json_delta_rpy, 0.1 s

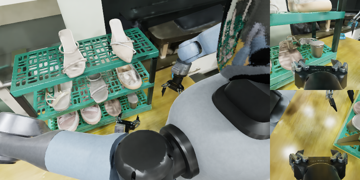R 342 -156 160, -12 25 -96, 91 41 -1, 91. L 381 72 121, 73 -56 -40, -61 -79 -1, 86. Camera -70 266 887, 59 -29 -75, -44 -90 0

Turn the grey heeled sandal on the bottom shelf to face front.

{"right": {"grip": 0.89}, "left": {"position": {"x": 7.5, "y": -5.2, "z": 2.6}, "rotation": {"roll": 0.3, "pitch": 0.0, "yaw": 1.3}}}
